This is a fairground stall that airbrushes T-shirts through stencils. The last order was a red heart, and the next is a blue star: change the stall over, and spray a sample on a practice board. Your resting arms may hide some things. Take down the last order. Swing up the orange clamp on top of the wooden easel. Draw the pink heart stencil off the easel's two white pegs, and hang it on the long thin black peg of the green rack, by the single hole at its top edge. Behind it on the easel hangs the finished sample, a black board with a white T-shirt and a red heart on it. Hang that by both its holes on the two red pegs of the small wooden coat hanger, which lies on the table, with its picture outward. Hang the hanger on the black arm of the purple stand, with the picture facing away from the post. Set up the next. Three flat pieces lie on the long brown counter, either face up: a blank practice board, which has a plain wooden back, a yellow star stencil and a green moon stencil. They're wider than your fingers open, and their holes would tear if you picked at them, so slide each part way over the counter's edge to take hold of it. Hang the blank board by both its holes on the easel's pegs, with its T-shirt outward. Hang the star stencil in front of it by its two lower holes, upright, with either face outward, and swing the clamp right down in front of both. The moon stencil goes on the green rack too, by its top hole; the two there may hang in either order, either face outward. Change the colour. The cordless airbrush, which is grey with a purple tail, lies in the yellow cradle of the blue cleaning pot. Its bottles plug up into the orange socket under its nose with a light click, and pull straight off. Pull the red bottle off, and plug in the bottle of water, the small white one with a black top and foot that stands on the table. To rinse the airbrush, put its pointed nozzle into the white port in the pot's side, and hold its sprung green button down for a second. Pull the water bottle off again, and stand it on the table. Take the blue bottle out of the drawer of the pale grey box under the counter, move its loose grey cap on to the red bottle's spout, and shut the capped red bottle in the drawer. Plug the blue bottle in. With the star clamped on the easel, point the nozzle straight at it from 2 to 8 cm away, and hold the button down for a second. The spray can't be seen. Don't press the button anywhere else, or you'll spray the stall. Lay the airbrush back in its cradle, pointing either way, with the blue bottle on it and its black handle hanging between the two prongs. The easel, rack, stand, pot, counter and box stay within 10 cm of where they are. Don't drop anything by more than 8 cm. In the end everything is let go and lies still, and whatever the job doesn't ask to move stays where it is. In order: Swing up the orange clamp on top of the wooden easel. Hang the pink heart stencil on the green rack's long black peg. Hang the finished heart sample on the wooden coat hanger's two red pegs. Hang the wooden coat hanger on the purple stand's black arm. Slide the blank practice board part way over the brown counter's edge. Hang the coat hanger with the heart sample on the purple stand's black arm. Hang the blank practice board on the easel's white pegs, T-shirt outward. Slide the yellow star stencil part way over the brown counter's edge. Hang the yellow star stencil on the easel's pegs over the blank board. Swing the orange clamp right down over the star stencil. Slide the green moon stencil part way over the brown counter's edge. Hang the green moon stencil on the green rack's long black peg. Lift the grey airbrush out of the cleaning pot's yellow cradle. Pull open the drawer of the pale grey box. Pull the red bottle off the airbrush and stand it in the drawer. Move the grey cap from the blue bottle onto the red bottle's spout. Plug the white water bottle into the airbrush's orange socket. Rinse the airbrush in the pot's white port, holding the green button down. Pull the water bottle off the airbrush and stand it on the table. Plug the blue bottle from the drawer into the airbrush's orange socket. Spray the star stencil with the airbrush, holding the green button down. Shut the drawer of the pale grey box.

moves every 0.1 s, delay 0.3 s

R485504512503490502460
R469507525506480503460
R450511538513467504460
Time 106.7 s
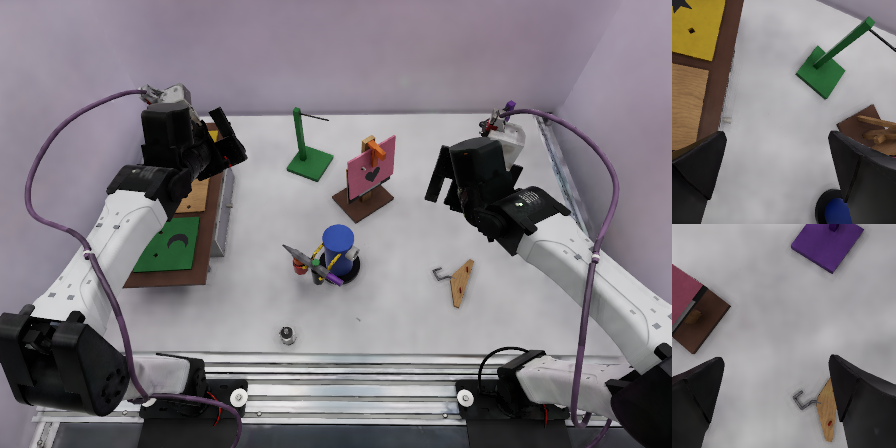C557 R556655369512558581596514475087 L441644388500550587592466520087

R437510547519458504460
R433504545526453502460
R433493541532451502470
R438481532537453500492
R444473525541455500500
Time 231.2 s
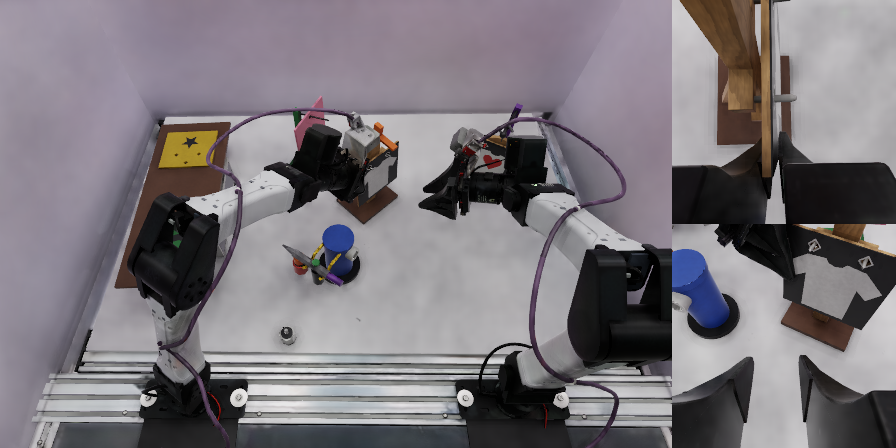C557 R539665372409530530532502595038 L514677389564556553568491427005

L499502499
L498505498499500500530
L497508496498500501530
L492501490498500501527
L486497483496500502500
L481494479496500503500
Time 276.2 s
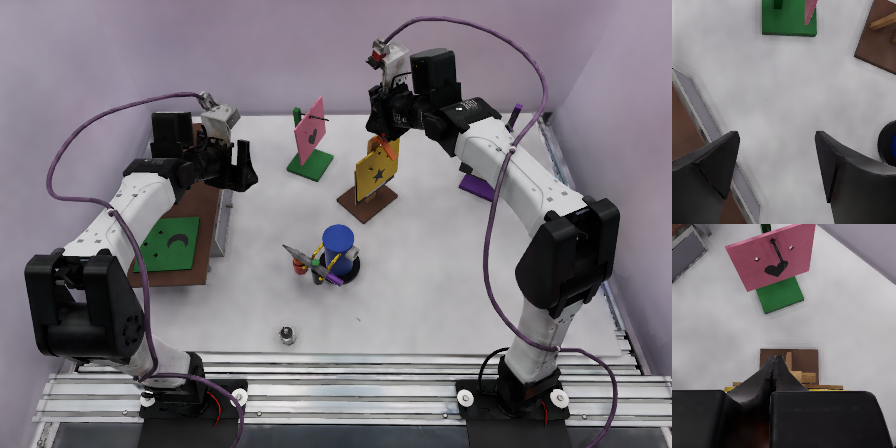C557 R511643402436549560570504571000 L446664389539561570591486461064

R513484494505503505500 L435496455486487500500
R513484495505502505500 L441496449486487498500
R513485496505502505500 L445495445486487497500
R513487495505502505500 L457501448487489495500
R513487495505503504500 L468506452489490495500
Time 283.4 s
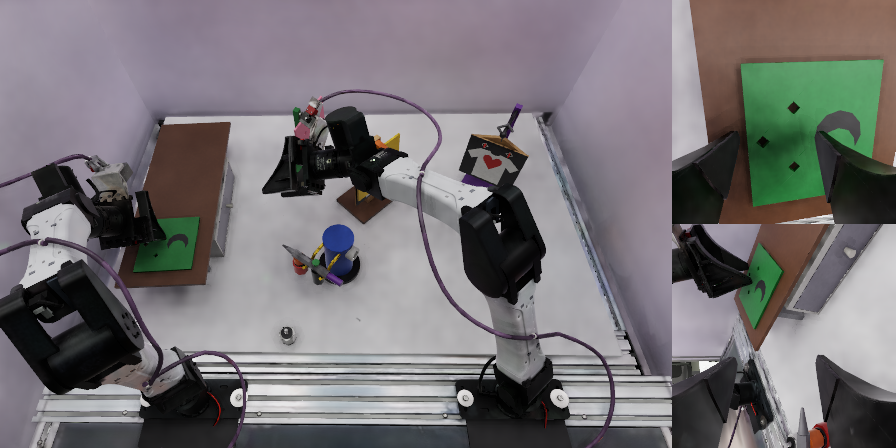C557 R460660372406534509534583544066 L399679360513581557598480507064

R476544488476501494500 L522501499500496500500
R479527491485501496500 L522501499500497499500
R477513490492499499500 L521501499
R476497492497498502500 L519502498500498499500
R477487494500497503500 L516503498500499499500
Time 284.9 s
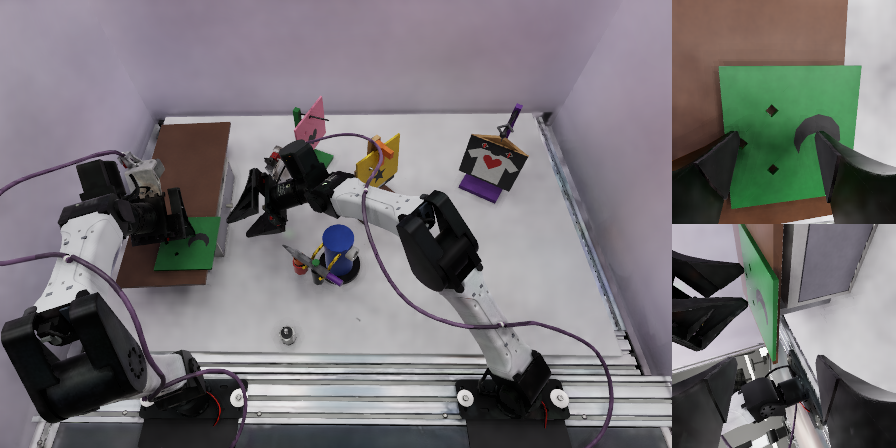C557 R441678364407535490535594506066 L414678362513580558598481505064

R501495502 L496483490497498499500
R501496501 L497474490497497500500
R501497501 L500460494501497504500
R501497501 L503453495503496507500
R501497501 L512443490509495512500
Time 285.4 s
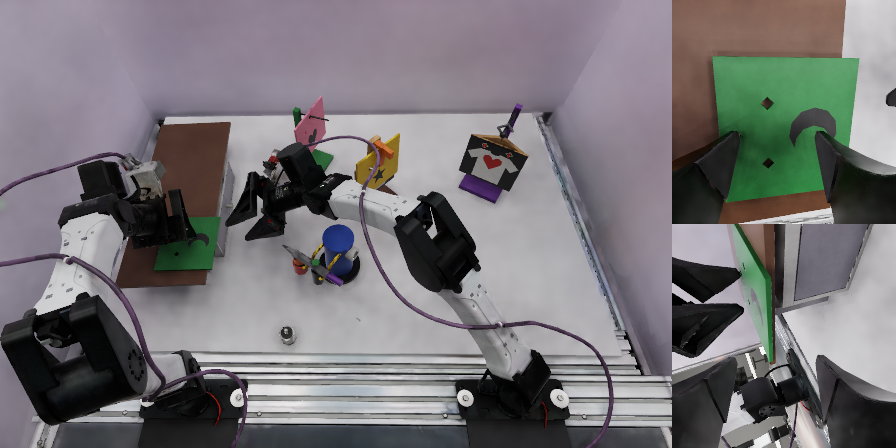C557 R440678363407536489535593505066 L415677360513582556598479507064

R501497501 L519435487514495515500
R501497501 L521435482518495516500
R501497501 L518437479519494515500
R501497501 L511452483516495510500
R501497501 L508466487512497506500
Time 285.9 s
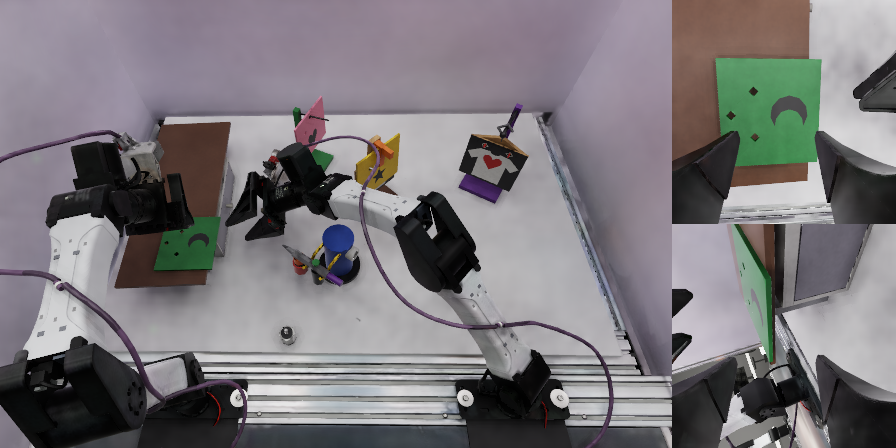C557 R440678363407536489535593505066 L420660358505576564599489505064

R501497501 L500481493506497504500
R501497501 L497490497503497502500
R500497501 L496493500501497502500
R500497500 L496493500502497501500
R500497500 L496493501502497501500
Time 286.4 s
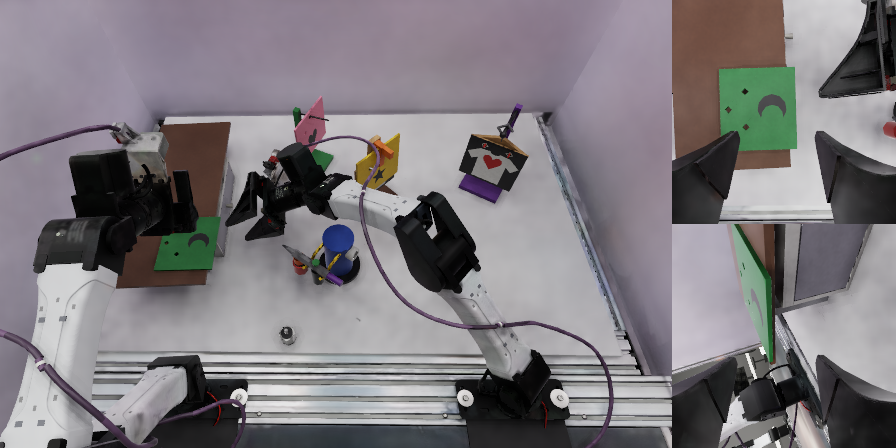C557 R440678363407536489535593505066 L427646353500564577600497503064

R500498500 L496492501502497501500
R500498500 L497492501502498501500
R500498500 L498493501
R500498500 L499496500
R500498500
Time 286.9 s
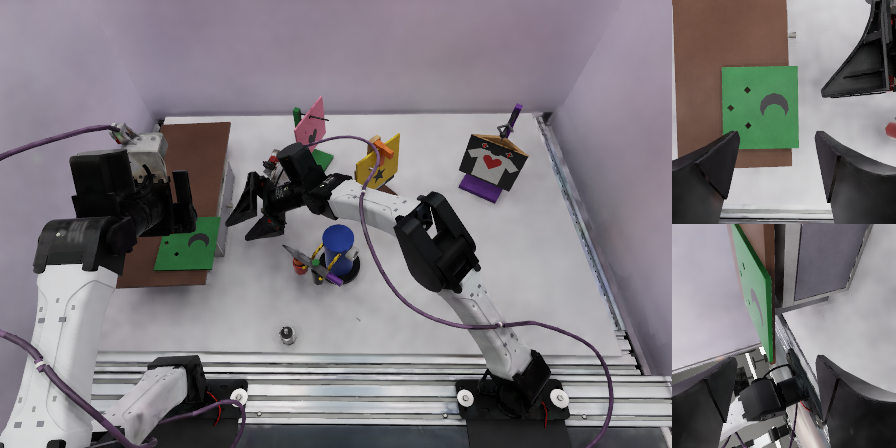C557 R440678363407536489535593505066 L426645353498564577600498504064

R500498500
R500498500
R500498500
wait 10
L495512506494504498500
L491523512489509497500
L476540520482510491500
L465552525478510486500
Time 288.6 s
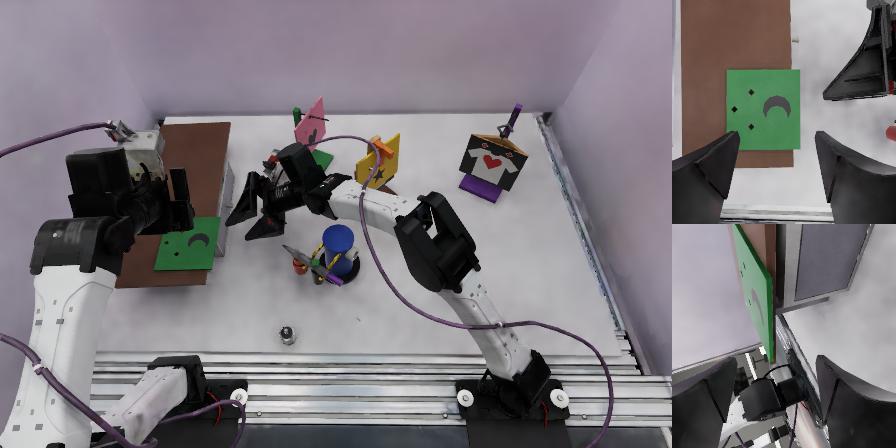C557 R440678363407536489535593505066 L426644353497563578600499505064

L458559521480506483500
L459557514485502483500
L478540506495503488500
L493527505501504493500
L504525504503506496500
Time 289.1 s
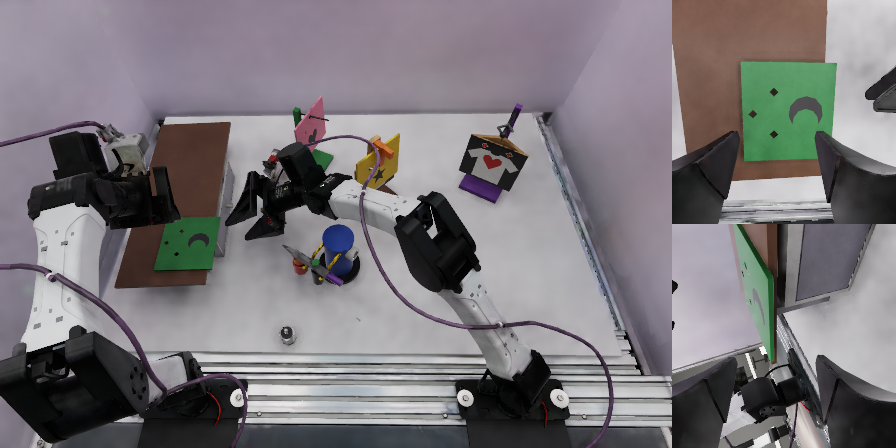C557 R440678363407535489535594505066 L411661360505580560599487508064

L506528503502505497500
L505527502502504498500
L505525502502504498500
L504519501501504498500
L505514500501503498500
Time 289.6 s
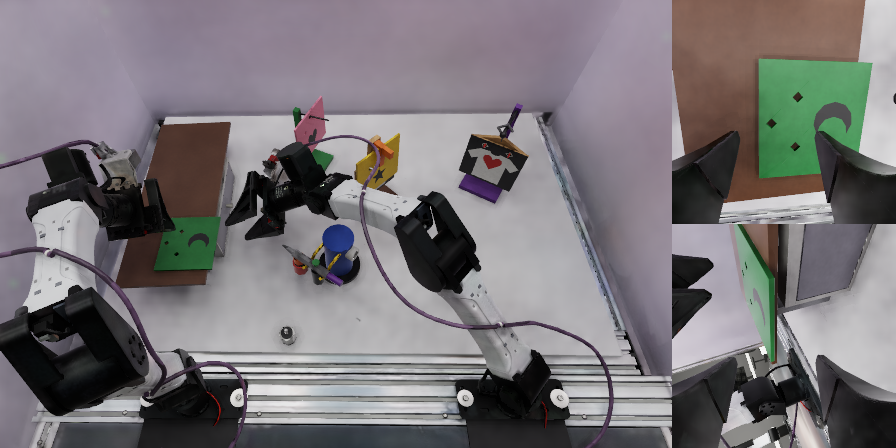C557 R440678363407535489535594505066 L407671360511581557598481509064

L505510500501503498500
L505510499500503498500
L505509498500503498500
L505508499500503498500
L505508499500503498500
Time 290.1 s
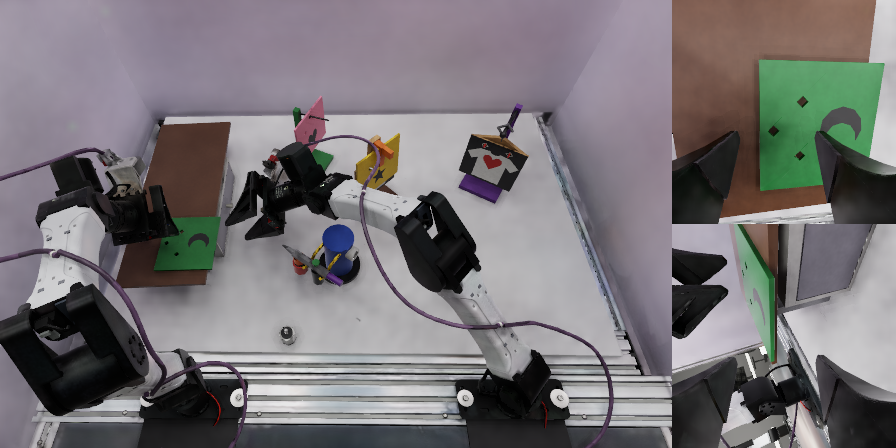C557 R440678363407535489535594505066 L407675360511581557598481509064

L505508498500503498500
L504507498500502498500
L503505499
L502501501
hold
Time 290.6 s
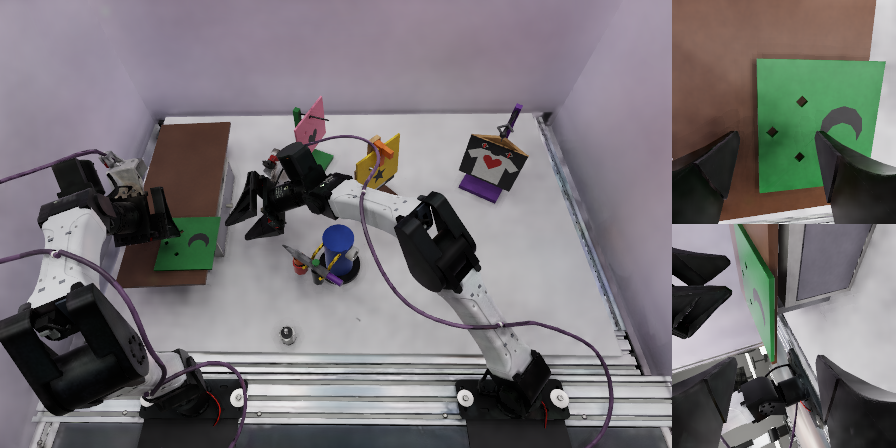C557 R440678363407535489535594505066 L407676360512581557598480507064

hold
hold
hold
L500502500
L500504500
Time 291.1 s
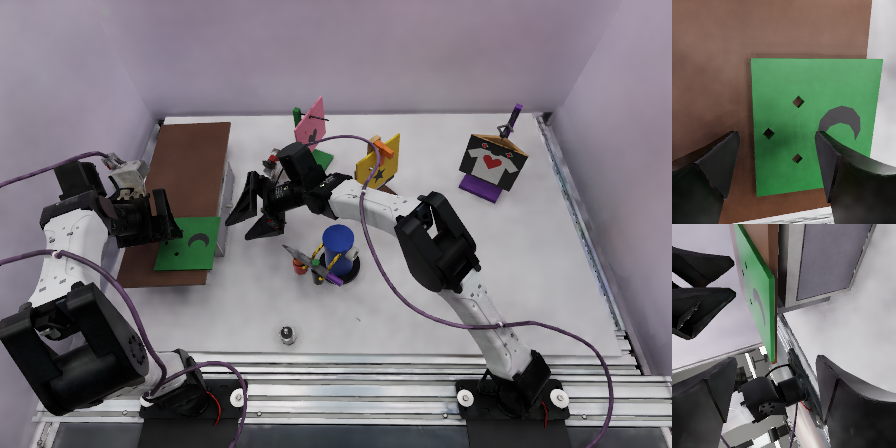C557 R440678363407535489535594505066 L408677360514581558598479506064

L500506500
L500508500
L500508500
L500509500
L500507500
L500505500
L500504499
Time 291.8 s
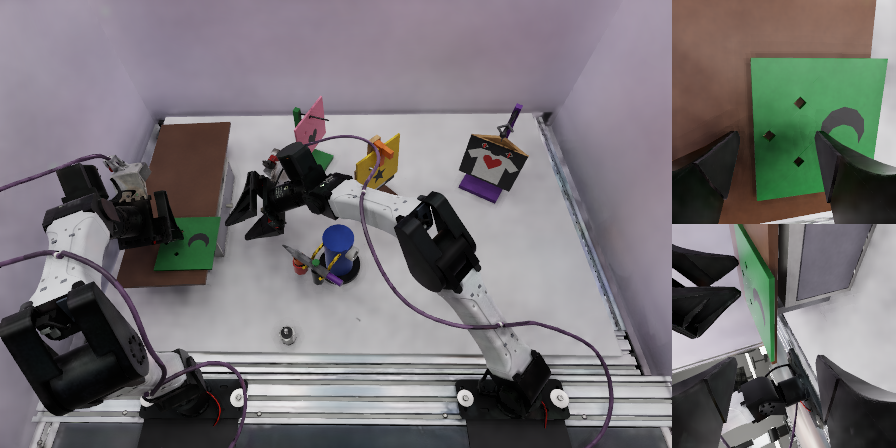C557 R440678363407535489535594505066 L408678360514581558598479506064

L501504499
L502504499
L502504499498500499500
L506502499498498500500
L509500498498496501500
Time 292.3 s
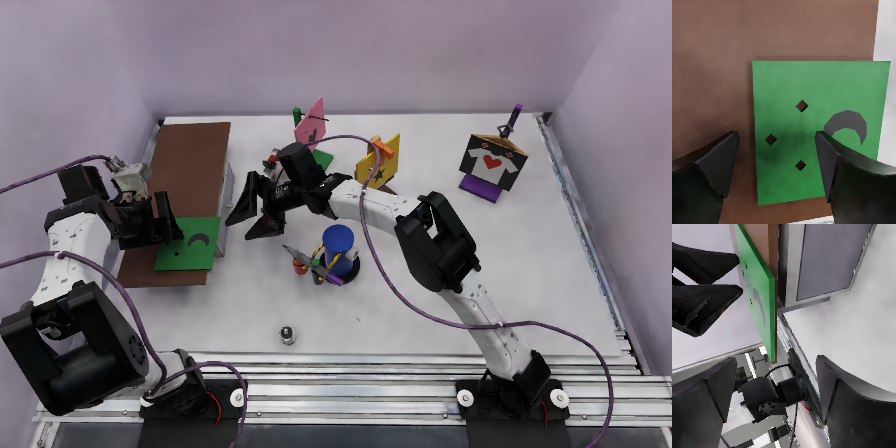C557 R440678363407535489535594505066 L408679361513580559598480506064

L513500498498496500500
L514501497498496499500
L514501496498497499500
L514502496498498498500
L514503496498500498500
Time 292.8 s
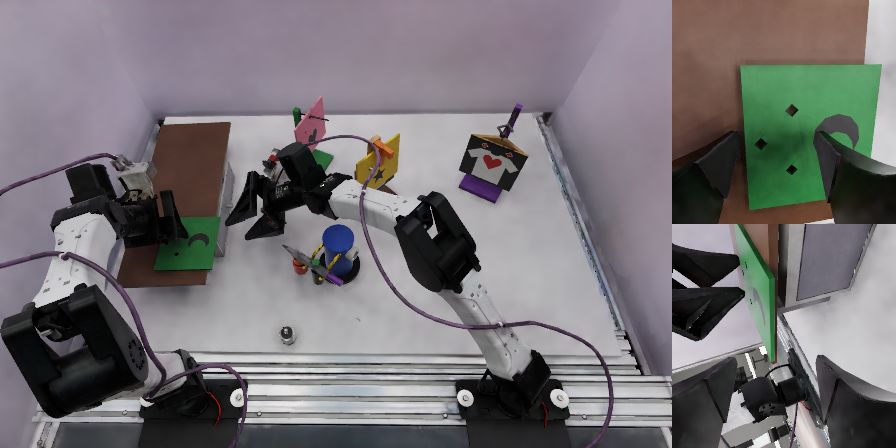C557 R440678363407535489535594505066 L411679361513580559598480505064

L512504495497500498500
L509504495497500498500
L508504494497499498500
L506504494497499498500
L506504493496499498500
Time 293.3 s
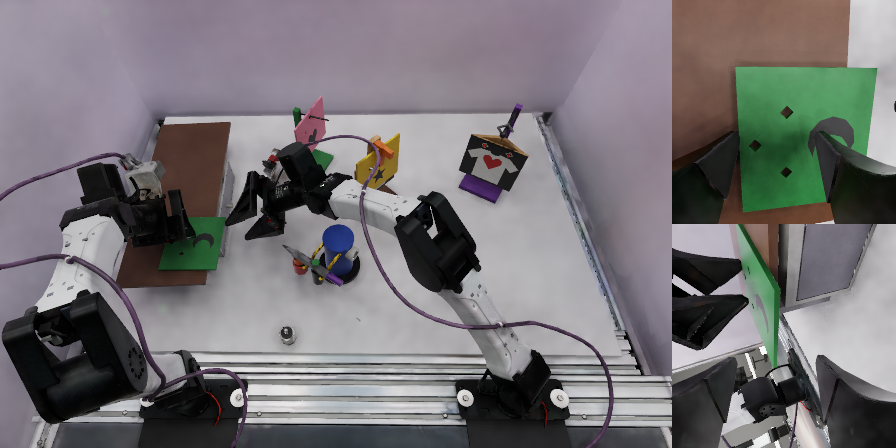C557 R440678363407535489535594505066 L414679362513579559598481504064

L505502493496497498500
L505500492496496499500
L502494491496497498500
L499489489496500498500
L496480489496498499500
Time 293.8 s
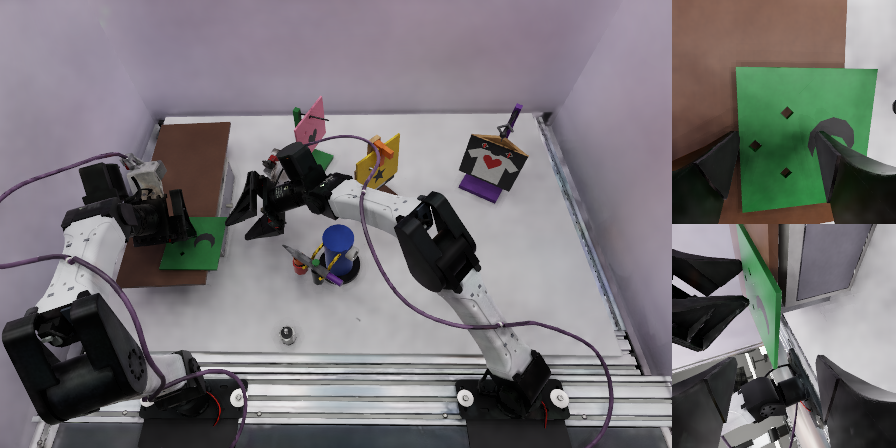C557 R440678363407535489535594505066 L415679362513579560598481504064

L497472489496496500500
L499459493500495504500
L500450496504495507500
L507437492510494513500
L515427489516494517500
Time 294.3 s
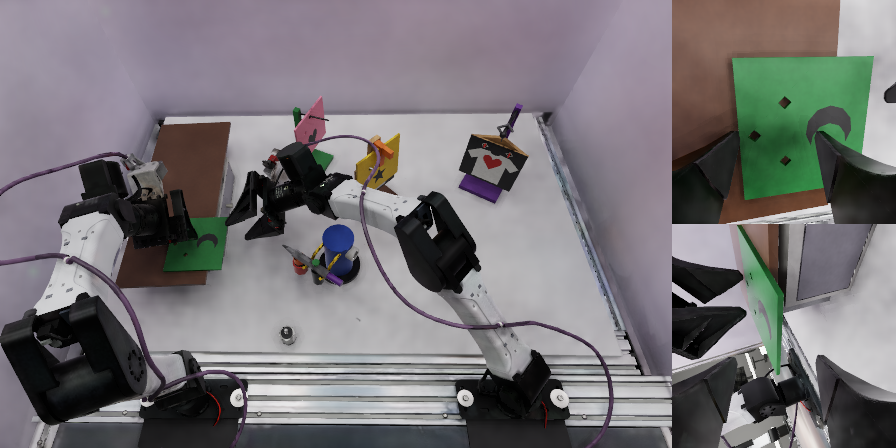C557 R440678363407535489535594505066 L416677359514582555598479506064

L517426484519494517500
L515429482521493516500
L508445485518494511500
L505459488514496507500
L498473494508495504500
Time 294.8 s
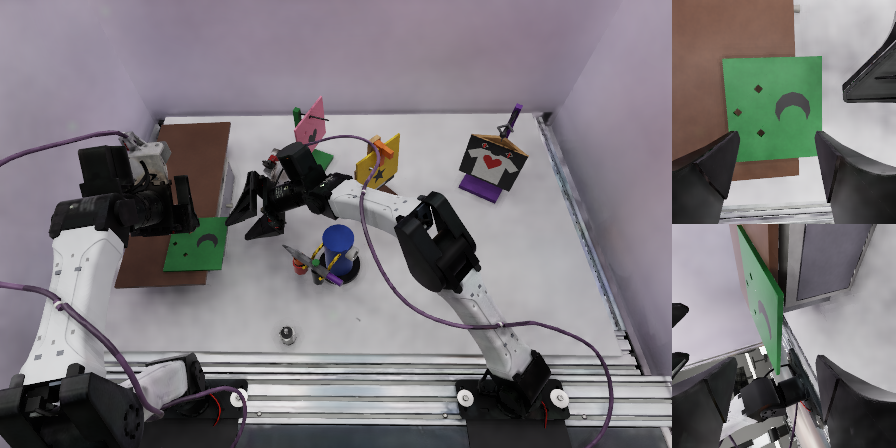C557 R440678363407535489535594505066 L424657356505574567600491503064

L494482498505495503500
L493485500504495503500
L493485501504496502500
L494485501504496502500
L494485501504496502500
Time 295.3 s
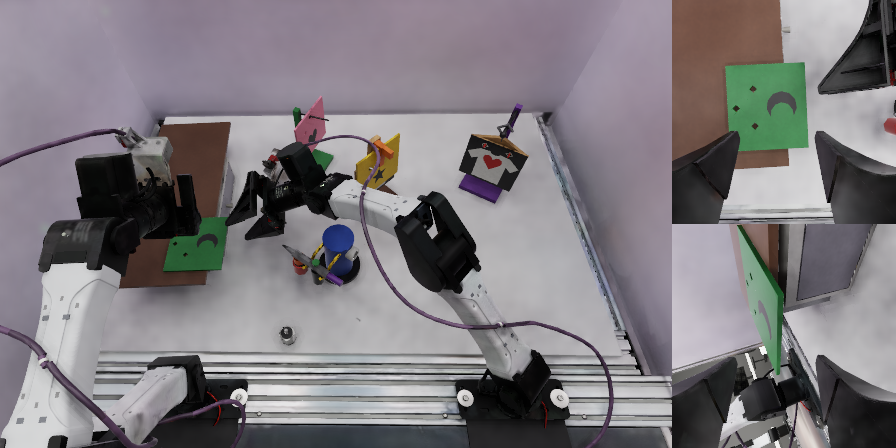C557 R440678363407535489535594505066 L428648352501566575600497502064

L495485501504497502500
L496488501503498501500
L498493500
L499498499
hold
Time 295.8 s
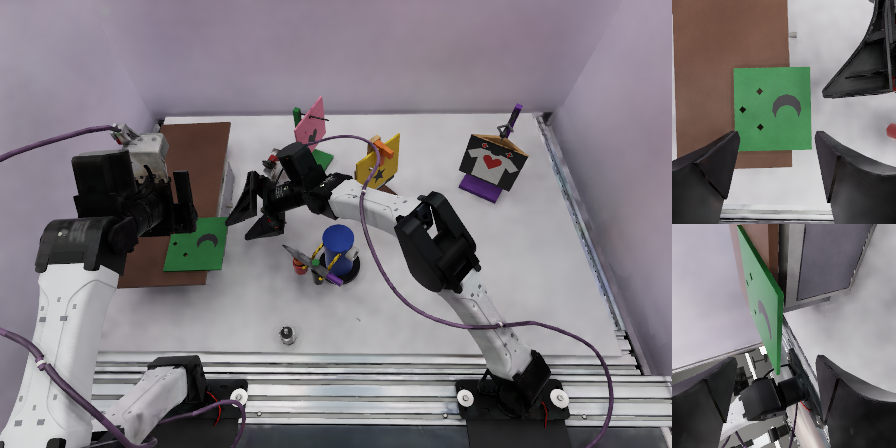C557 R440678363407535489535594505066 L426646353498564577600498505064

hold
hold
hold
hold
R495499500502501501500
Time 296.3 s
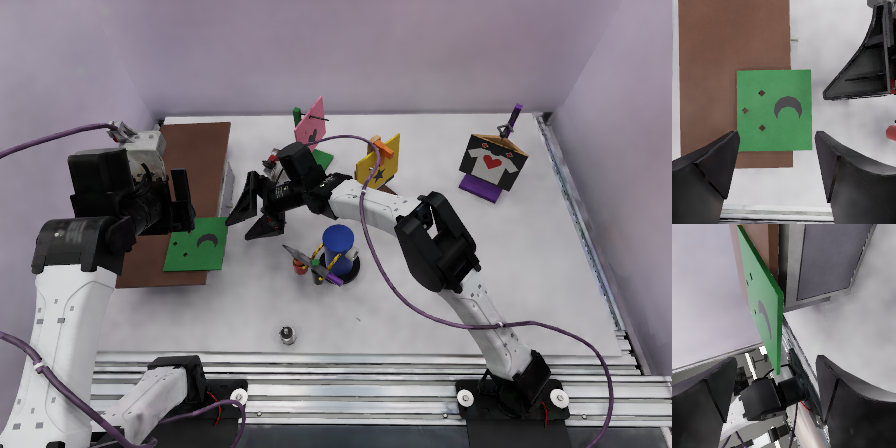C557 R440678363407535489535594505066 L426644353497563577600499505064

R490498501503502502500
R487499500503502502500
R484500499503503502500
R483506497501503500500
R483514494499502498500
R483517495498502497500
R484522497497502497500
R485530498496502496500
R487537498494502494500
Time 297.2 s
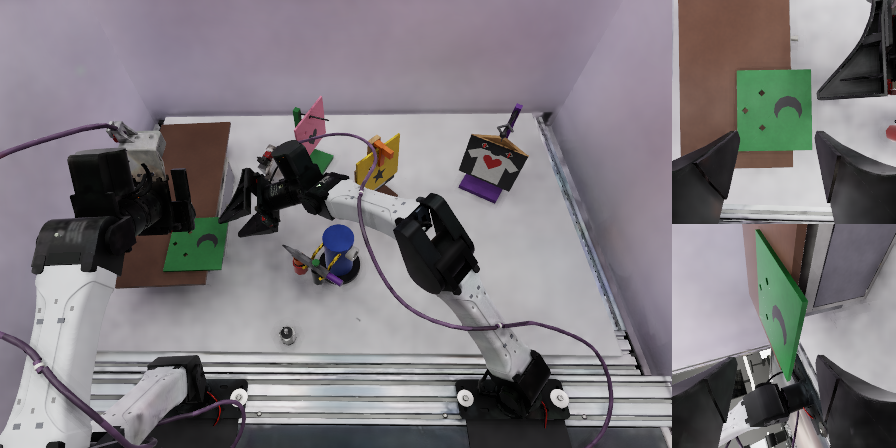C557 R437674363406533491532594509066 L426644353497563577600498505064

R487539497494502494500
R486537497494502494500
R486534496495502494500
R486532496495502495500
R490532495495502495500
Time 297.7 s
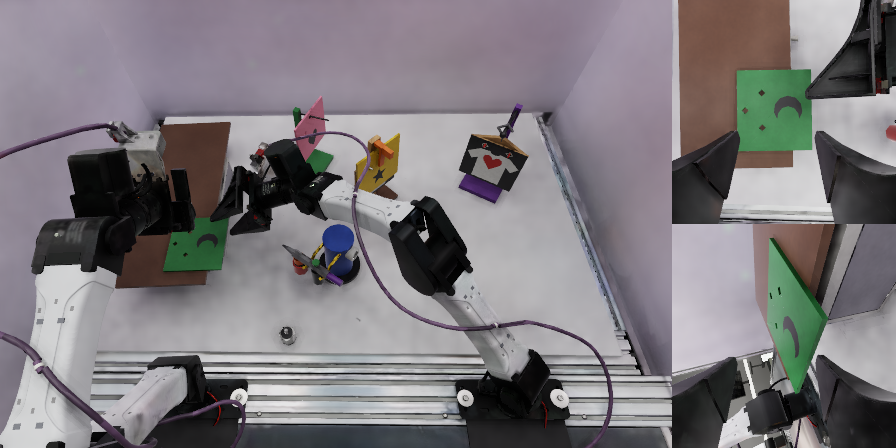C557 R433673363405532492531595510066 L426644353497563577600498505064

R493533495495502494500
R494532496495501494500
R495532497495501495500
R495531497496501495500
R496532496496501495500
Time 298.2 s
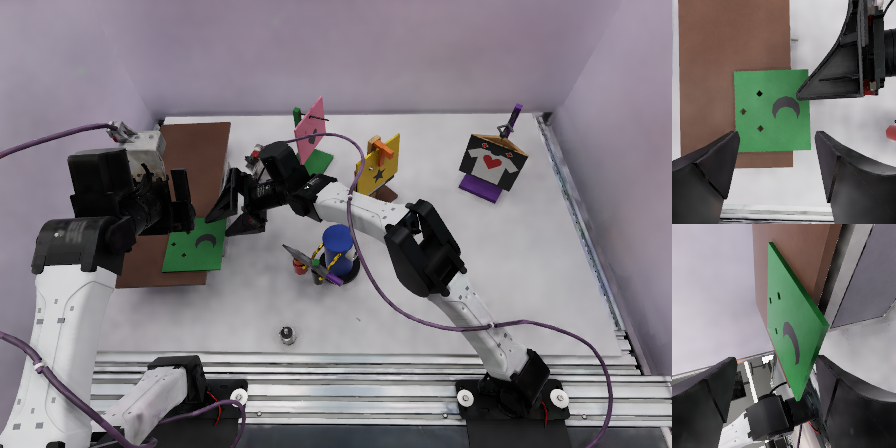C557 R431674363405531492531595510066 L426644353497563577600499505064

R496529496496501495460
R498521497496501496460
R498502498498501498460
R499484500500501500472
R499479501501501500476
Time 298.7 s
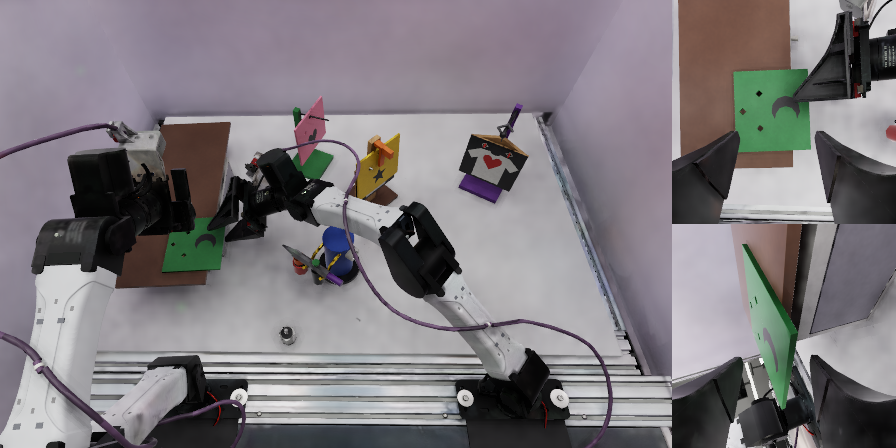C557 R429681362407535491534594507042 L426644353497563577600499505064

R500484501500501498488
R501487499500500497490
R501487499500500497490
R502489499500500497492
R503494499500500496493
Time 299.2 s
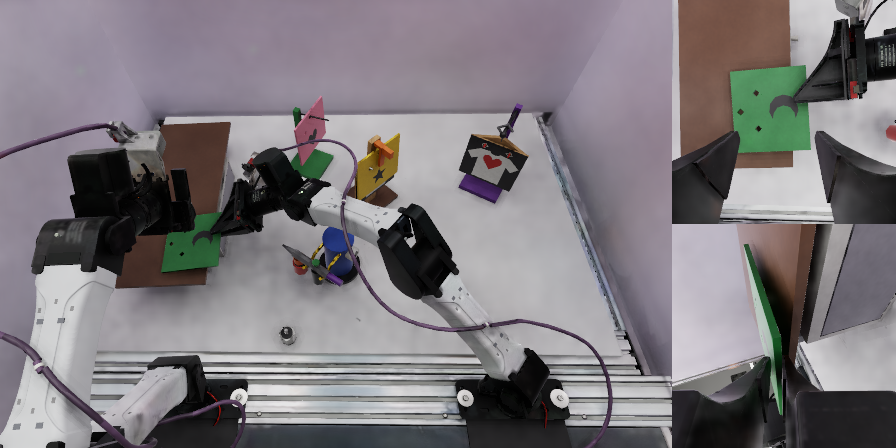C557 R428677362406533491533594505009 L426644353497563577600499505064

R504496499500500496495
R503495499500500496495
R503493499500500497495
R502490499
R501486500
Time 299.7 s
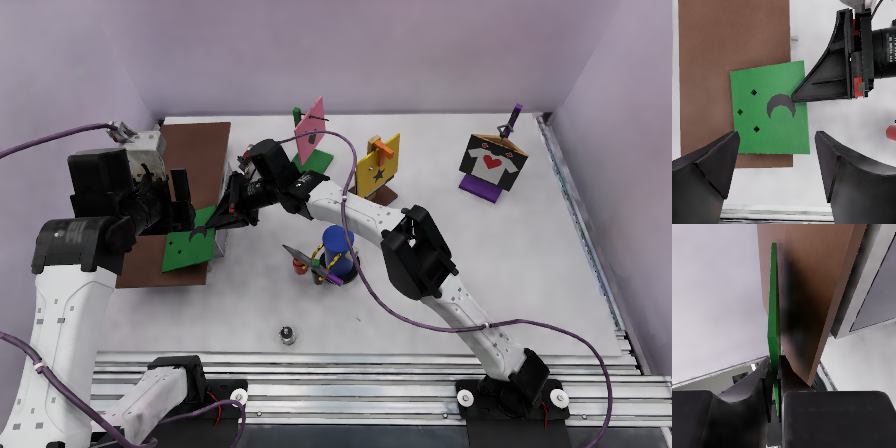C557 R427671362406534492533594505005 L426644353497563577600499505064

R500482500503499501495
R500484500503499501495
R501489499503499501495
R501491499503499501495
R501491499503498502495
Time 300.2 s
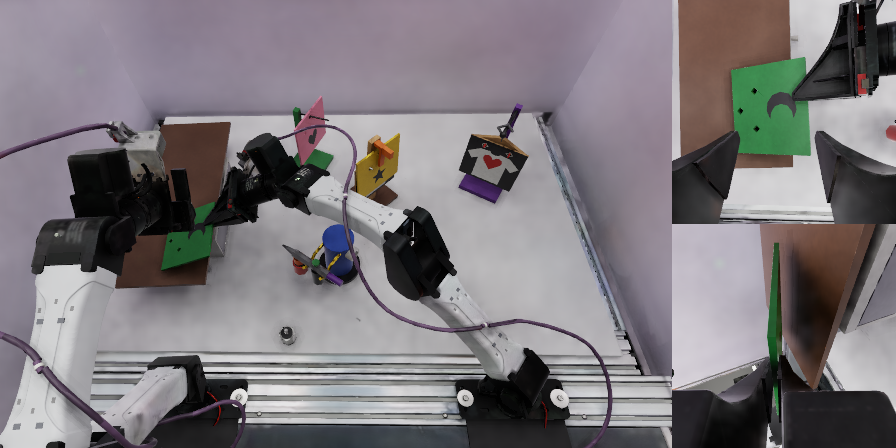C557 R427669362407536492536593503005 L426644353497563577600499505064

R501490499503498502495
R501490499503498502495
R501490499503498502495
R500490500502499502495
R500491499
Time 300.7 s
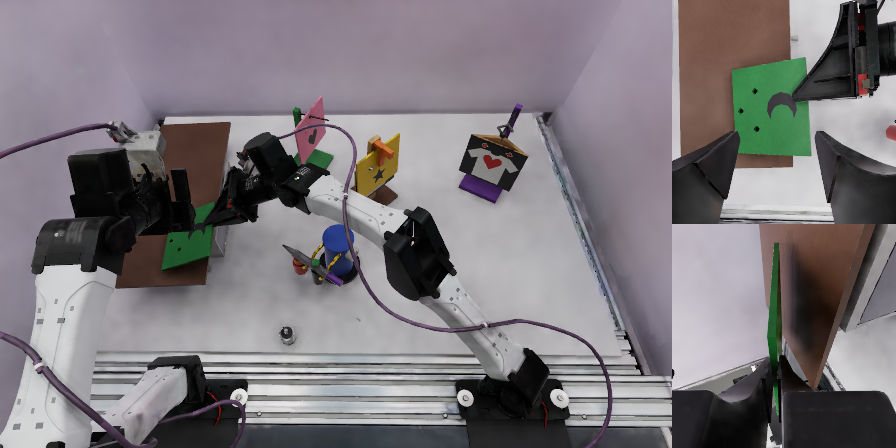C557 R427669362407537492537593503005 L426644353497563577600499505064

R500493499
R501495499
R501495499
R501495499
R500495499
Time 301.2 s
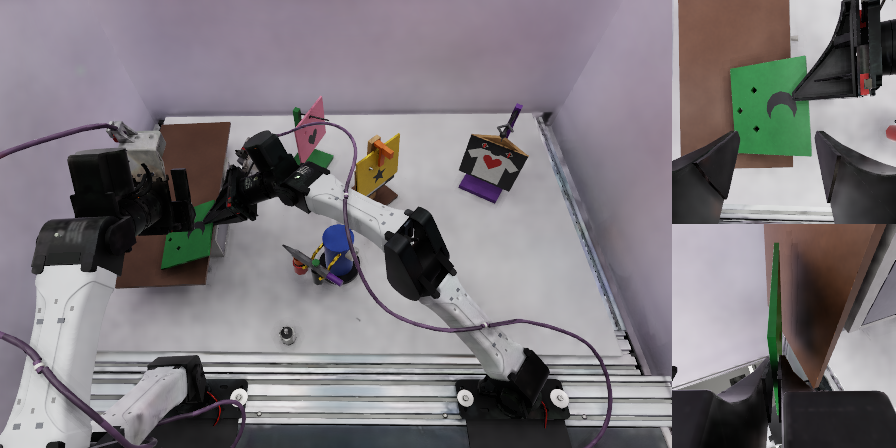C557 R427668362407536492536593505005 L426644353497563577600499505064

R501496500
R501496500
R500496500
R500496500
R500496500
R500497500
R500497500
R500497500
R500497500
R500497500
R500497500
R501493500
R502489499499500499495
R503484502500500500495
R505479505501499500495
R507490512502499501495
R510508518502499500495
R513524523501500498495
R516524531501503498495
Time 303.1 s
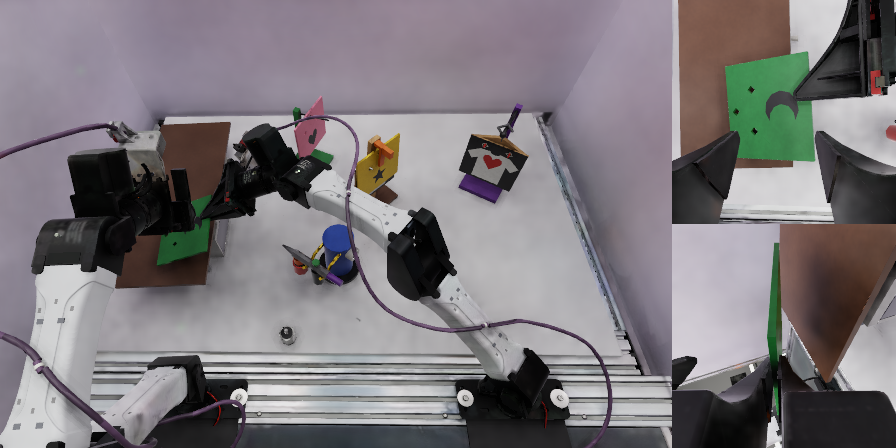C557 R427660361406534492533594507005 L426644353497563577600499505064

R518512534502504500495
R519501534504505502495
R518495532505504503495
R517491530506504504495
R518484529507504505495
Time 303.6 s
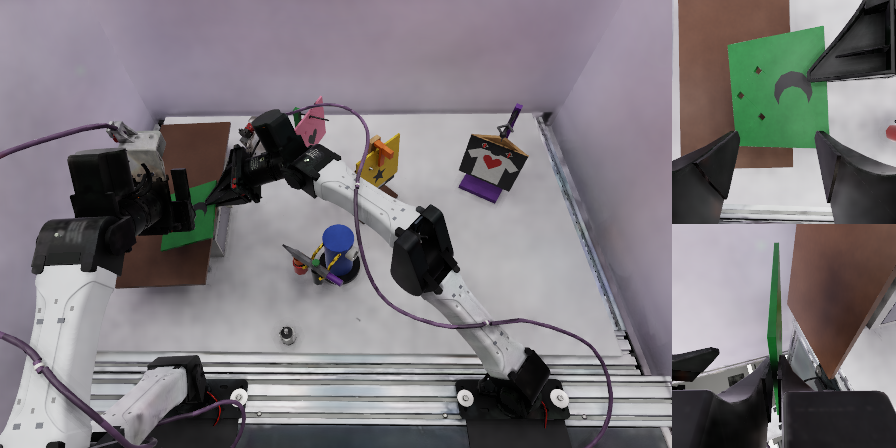C557 R431657367405532494531595510005 L426644353497563577600499505064

R518480529508504506495
R520478528508504505495
R520477528509504506495
R521479528508505505495 L515500510502500489474
R522480527508505505495 L529500519504499479474
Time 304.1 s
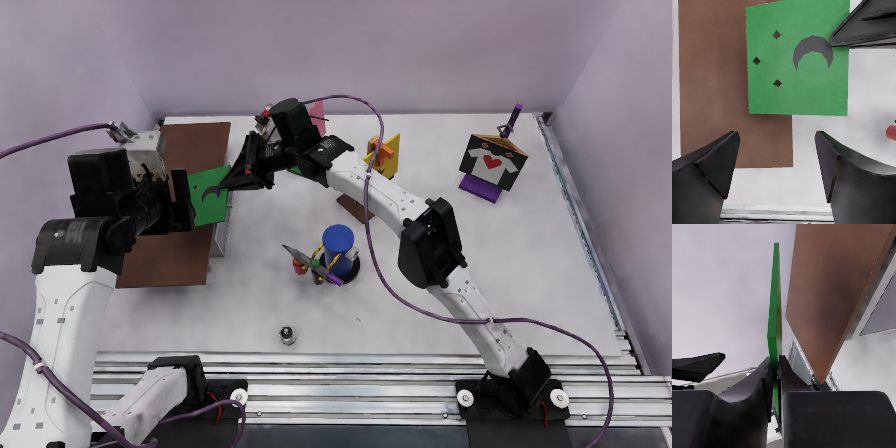C557 R437655376404529500529595511005 L426644353497563577600499505064

R522480526506505504495 L545495527506498465481
R523480526504505504495 L555490531506496456500
R523481525503505504495 L561482529504496450500
R524481524502506504495 L564475527502496447500
R532474526502507505495 L565471523499498446500
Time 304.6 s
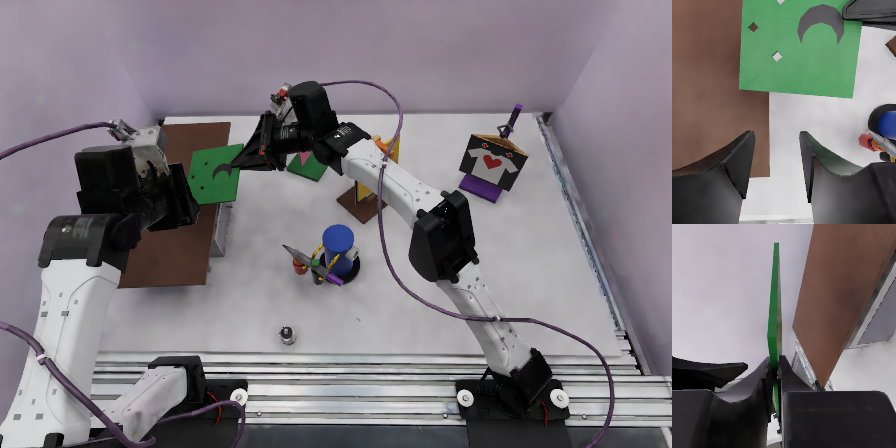C557 R443648384403524507525596515005 L433644357506561579598482506039

R540469527501508506495 L565469519496499446500
R553462529499510506495 L564468514492501446500
R564458529497512507495 L563467510489502446500
R571459522494513507495 L560466506485504447500
R574461514491514507495 L558465502482506449500
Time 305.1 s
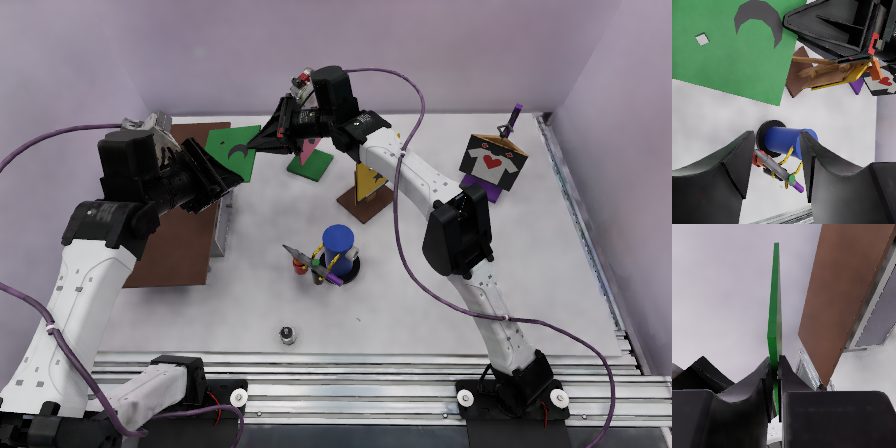C557 R453641391403521513523596514005 L454636365535549580572431511039

R570467503489513507495 L555464500481508452500
R565473497488511507495 L552463498480509455500
R565481489486511507495 L543467502484507464500
R567487484484511508495 L534471507488504472500
R568495478482512508495 L525482512493501483500
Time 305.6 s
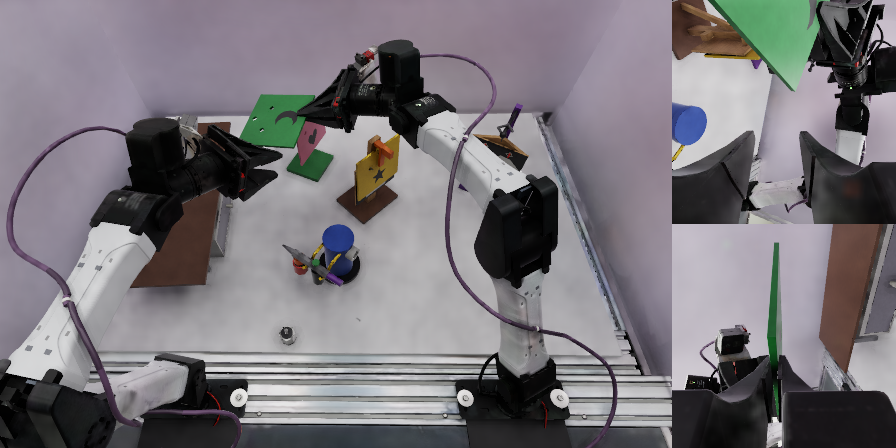C557 R481626395405516528517598502005 L474625367563535570525406525039

R567496474483512509495 L521489516497499490500
R562502471483513508495 L518491513499500495500
R557508471483514508495 L516490512501499497500
R543513479485512506495 L509486509502499498500
R530515484487508505495 L504485508503497498500
